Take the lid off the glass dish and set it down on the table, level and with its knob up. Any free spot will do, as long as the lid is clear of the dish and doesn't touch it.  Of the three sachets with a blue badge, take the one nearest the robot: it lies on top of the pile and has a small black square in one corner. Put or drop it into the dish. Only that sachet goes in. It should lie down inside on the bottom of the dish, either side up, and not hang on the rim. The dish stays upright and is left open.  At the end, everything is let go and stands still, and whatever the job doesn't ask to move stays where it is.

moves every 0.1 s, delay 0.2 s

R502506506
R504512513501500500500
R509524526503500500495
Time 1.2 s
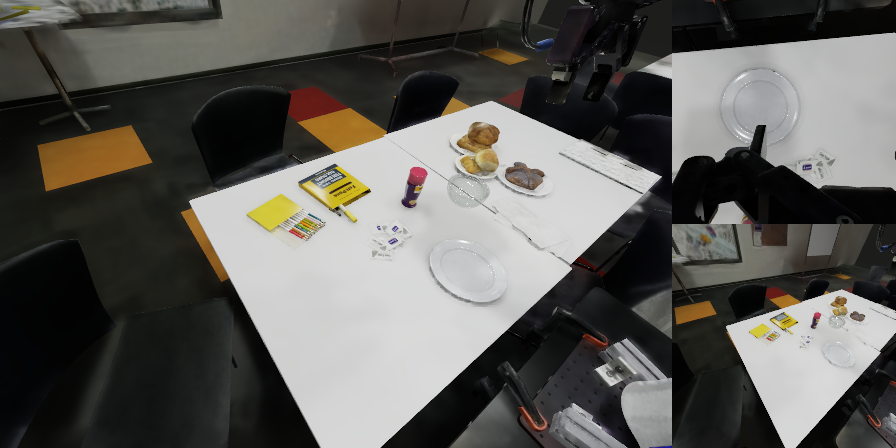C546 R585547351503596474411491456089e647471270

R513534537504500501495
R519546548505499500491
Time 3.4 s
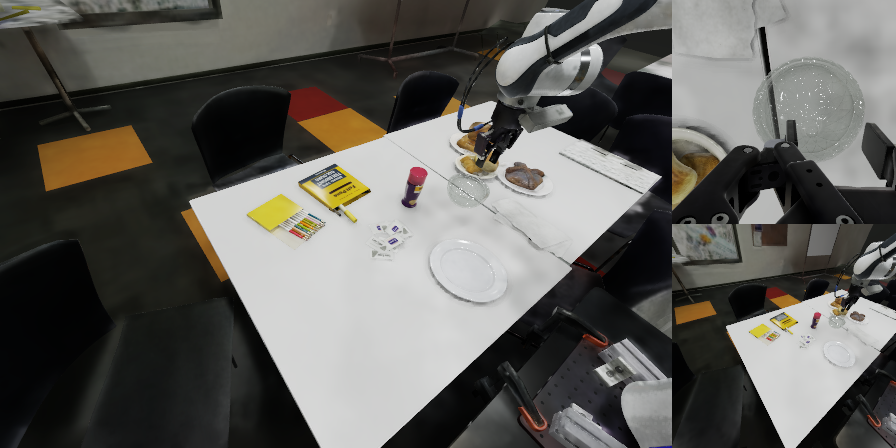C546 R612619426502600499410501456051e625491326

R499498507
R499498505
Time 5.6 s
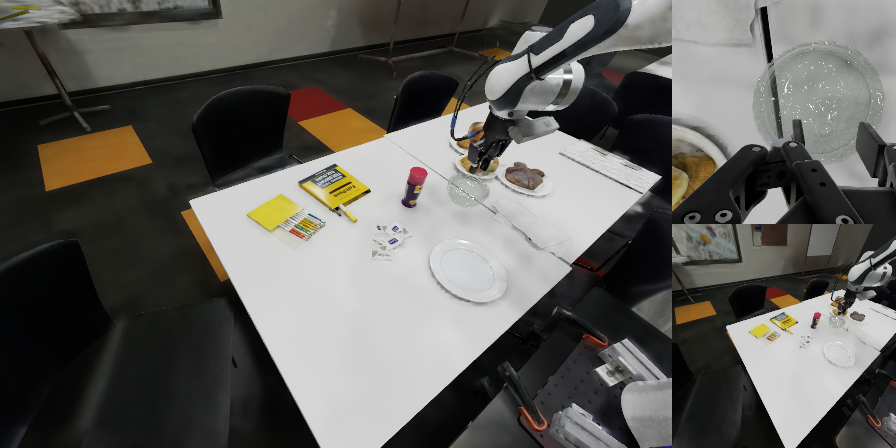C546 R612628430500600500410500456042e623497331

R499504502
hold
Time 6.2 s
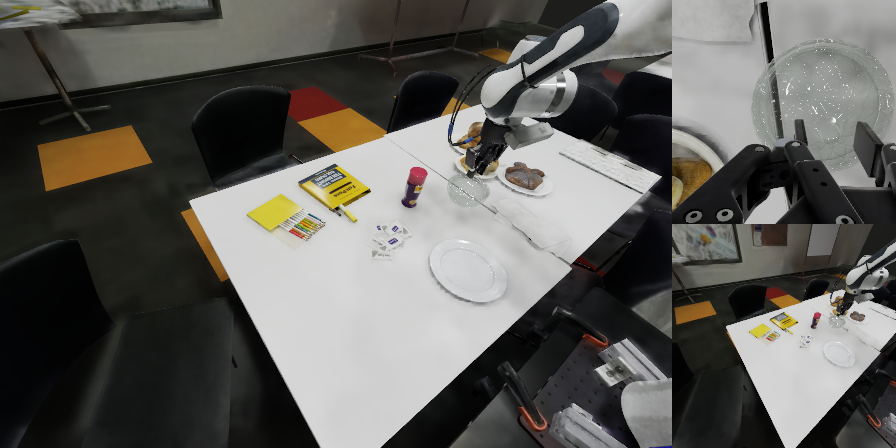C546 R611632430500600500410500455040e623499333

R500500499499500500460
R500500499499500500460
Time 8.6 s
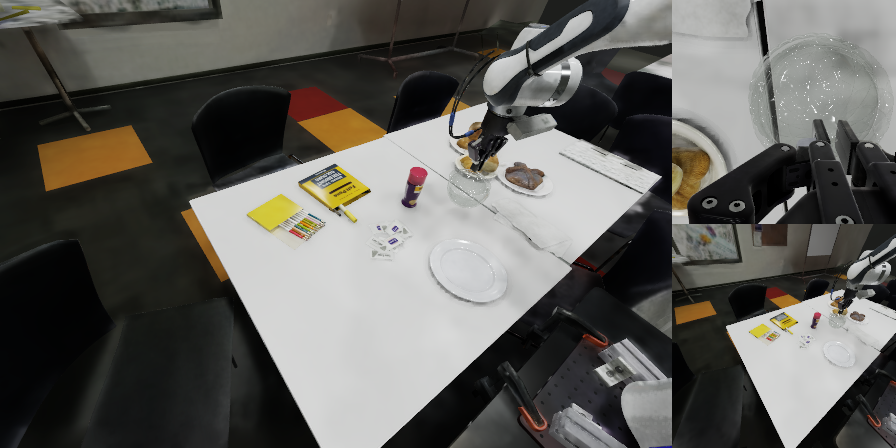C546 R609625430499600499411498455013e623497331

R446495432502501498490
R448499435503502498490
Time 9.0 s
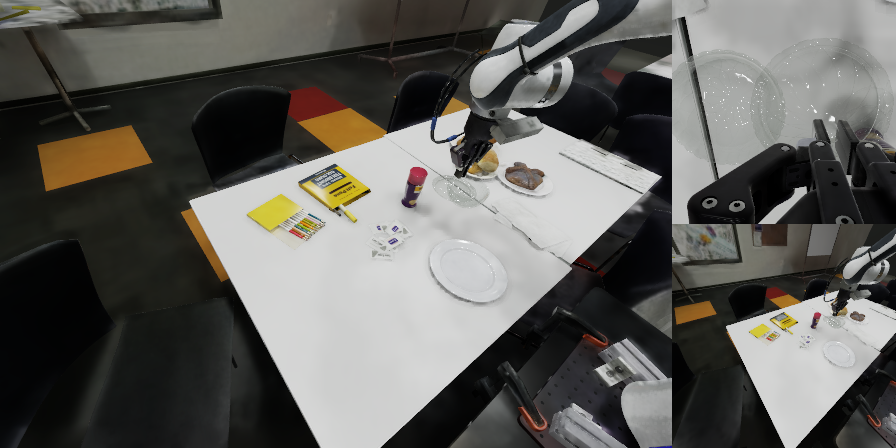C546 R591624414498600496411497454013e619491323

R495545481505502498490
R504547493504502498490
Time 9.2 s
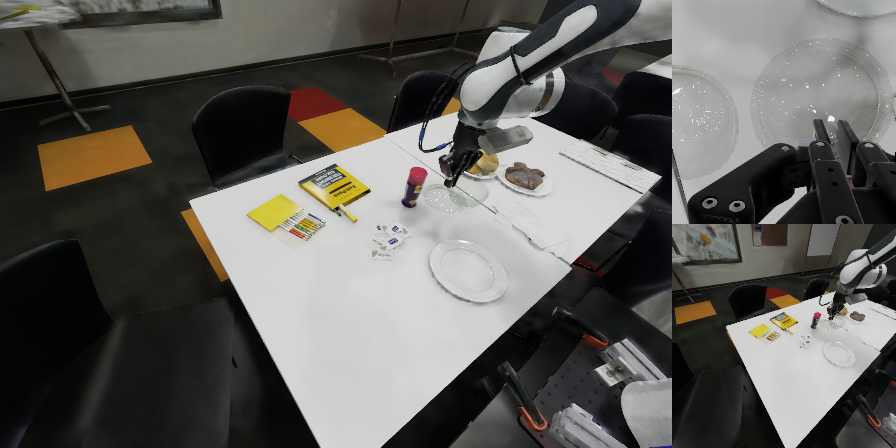C546 R583626406498600496411497454013e617490321

R505537500504502498490
R503526504504502499490
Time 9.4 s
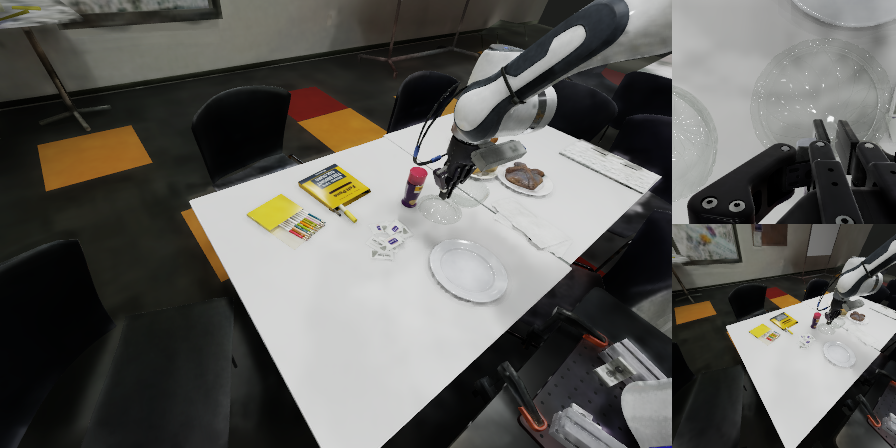C546 R582633403499600496411498454013e615492322

R500516505504502500490
R498509506504502501490
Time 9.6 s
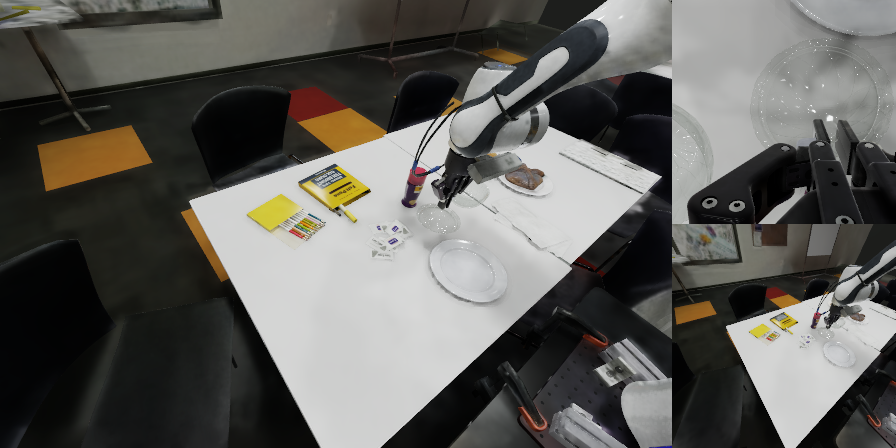C546 R583640402500600496411499454013e613495324

R498503507504502501490
R498501506504502501490
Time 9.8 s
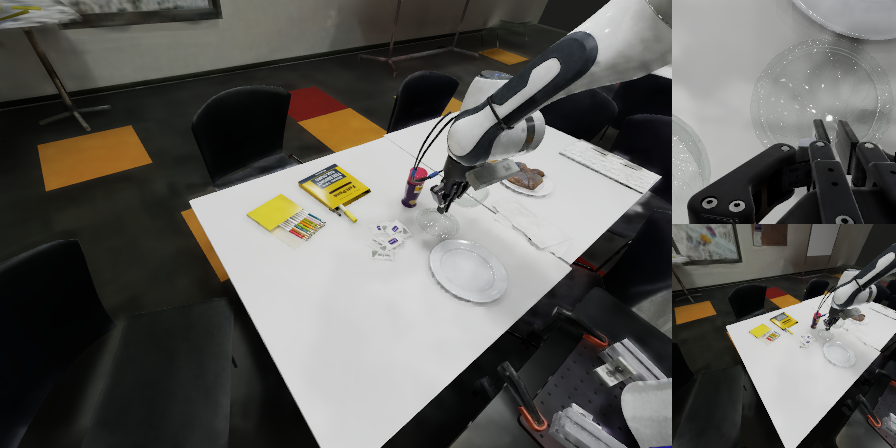C546 R583643402501600497411499454013e612496325

R499501505503502501490
R498500505503502500490
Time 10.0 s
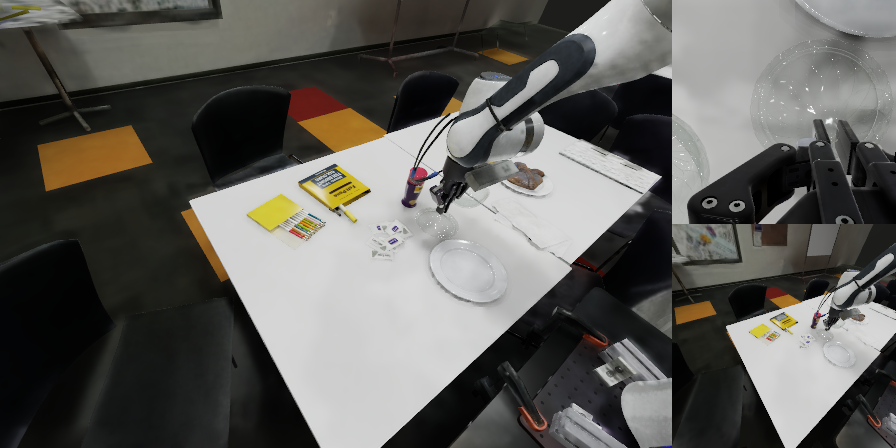C546 R583643402501600497411499454013e612497326

R499500505503502500490
R499500504503502500490
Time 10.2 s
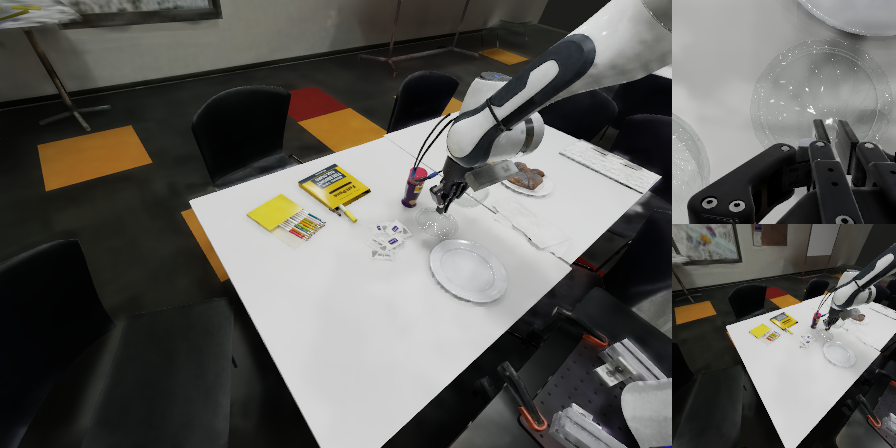C546 R583643402500600497411499454013e612497326

R499500504503502500490
R499500502
hold
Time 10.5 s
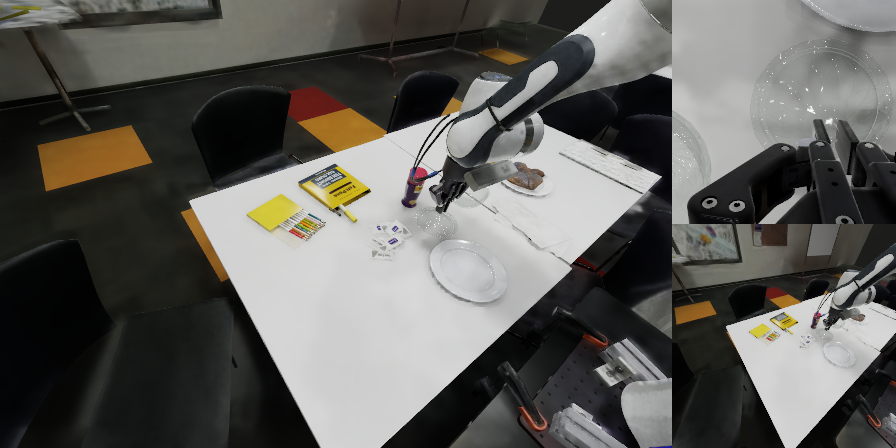C546 R583644403500600498411499455013e612497326

hold
R501500498
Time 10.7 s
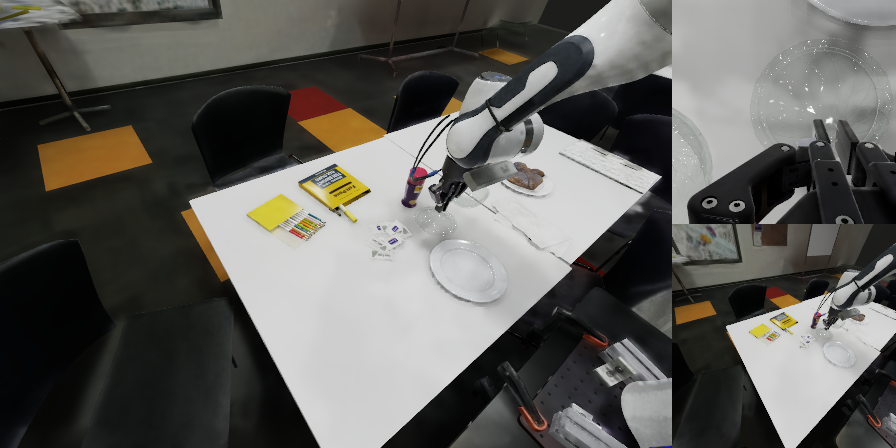C546 R583644404500600499410500456013e612497326

R501500498
R501500498
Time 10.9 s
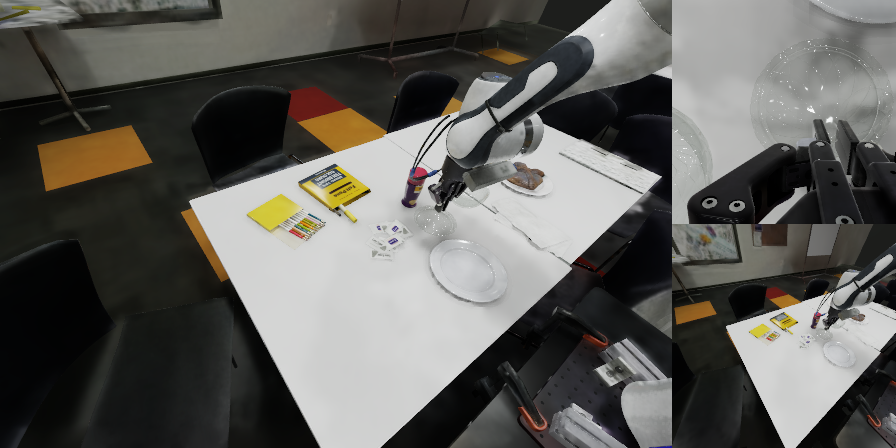C546 R583644404500600500410500456013e612497326

R502500498
R502500498
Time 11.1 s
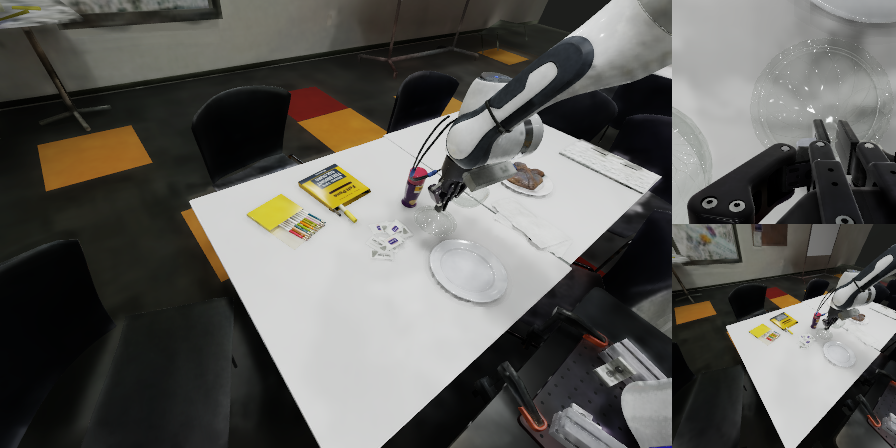C546 R582644404500600500410500456013e612497326

R502500498
R502500498
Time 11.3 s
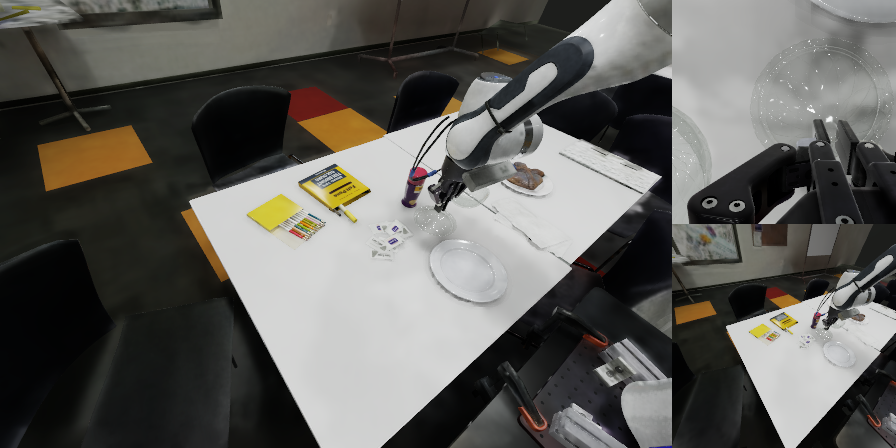C546 R582644404500600500410500456013e612497326

R502500498
R502500498
R502500498
R502500498
R502500498
R502500498
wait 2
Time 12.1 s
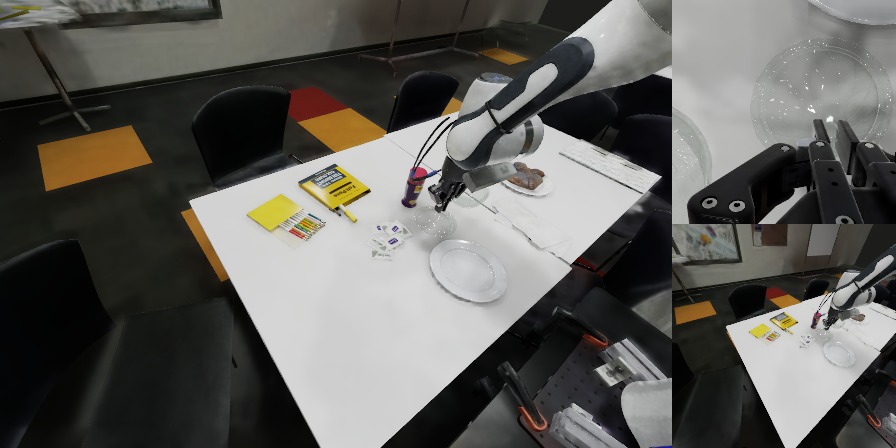C546 R583644403500600500410500456013e612497326

hold
hold
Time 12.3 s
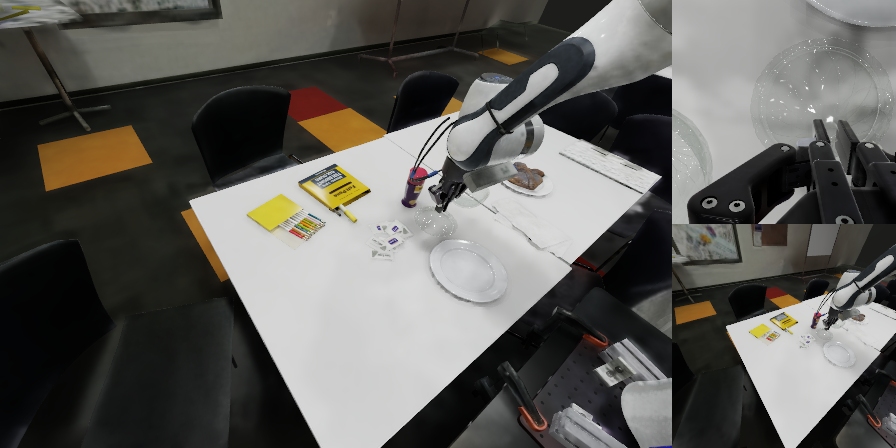C546 R583644403500600500410500456013e612497326

R500500500499500500515
R500500500499500500515
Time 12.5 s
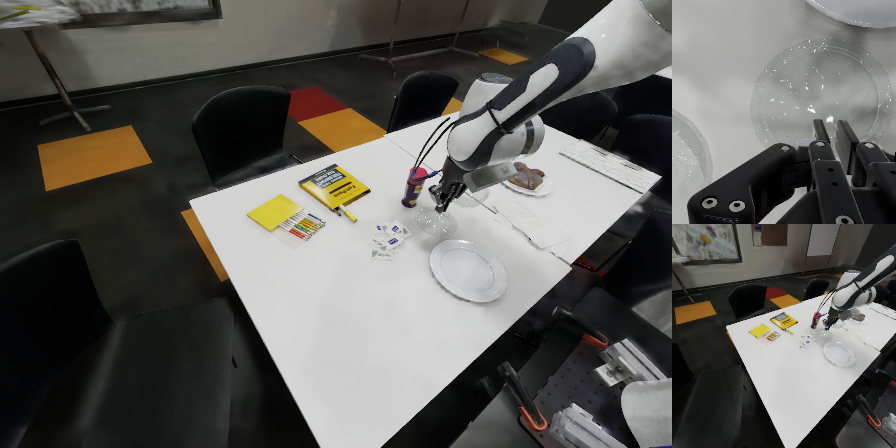C546 R583644403500600500410500456013e612497326

R500500500500500500515
R499499502500500500507
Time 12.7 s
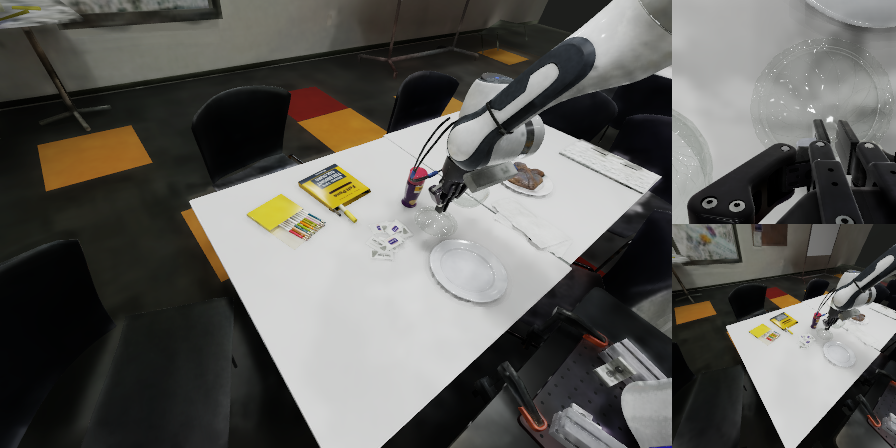C546 R583644403500600500410500456017e612497326

R498498504
R497497504
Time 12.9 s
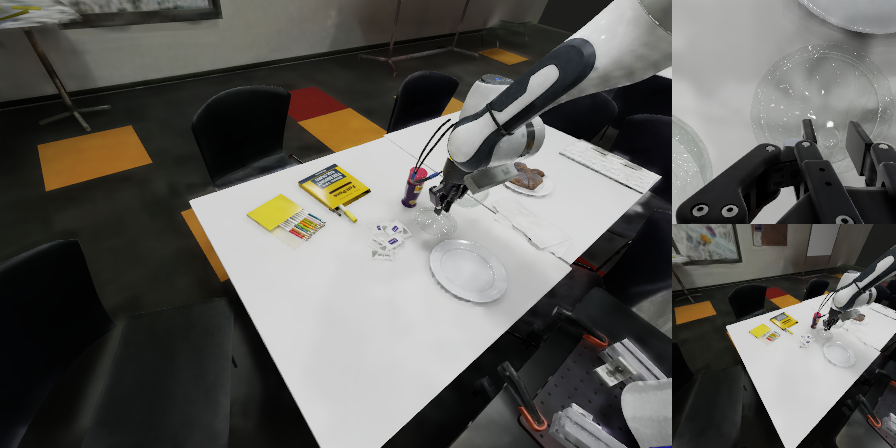C546 R583644402501600500410500456029e612497326

R497497504
R497498504
R498498503
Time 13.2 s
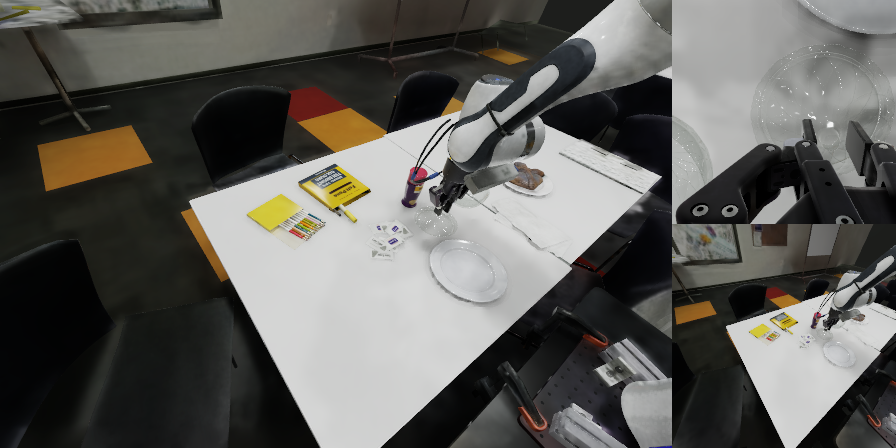C546 R583644402501600500410500456029e612497326

R499499502
hold
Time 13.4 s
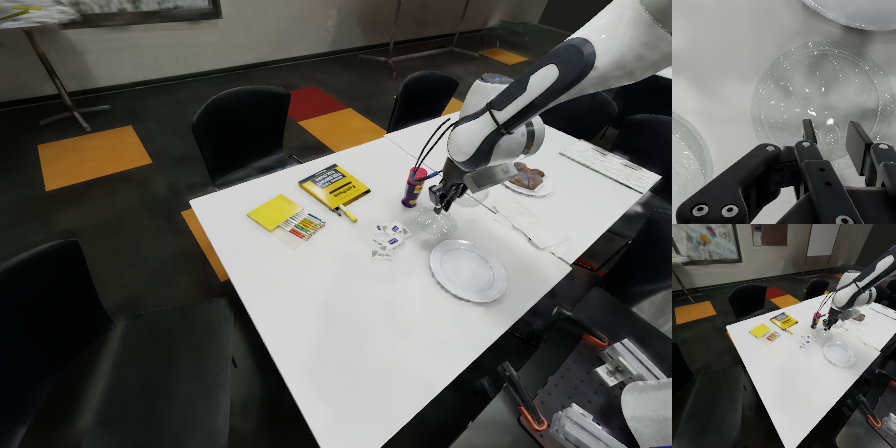C546 R583644403500600500410500456029e612497326

R500492500499500500528
R500484499499500500528
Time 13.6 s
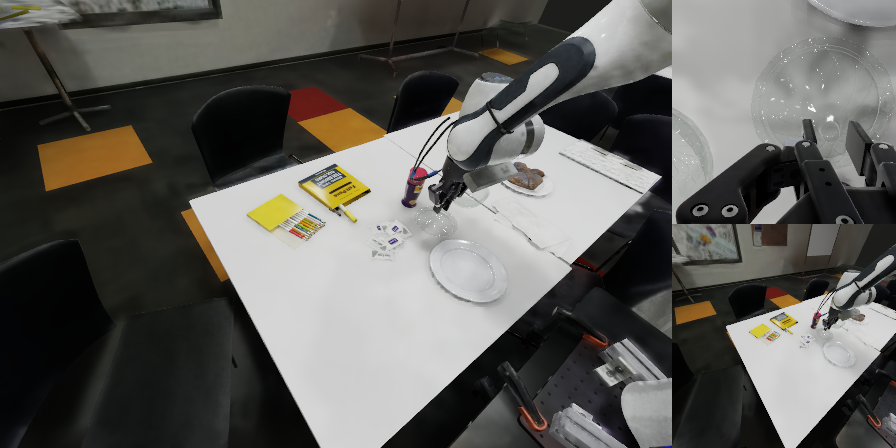C546 R583643403500600501410500456029e612497326

R497476496499506500526
R493470493499512500515
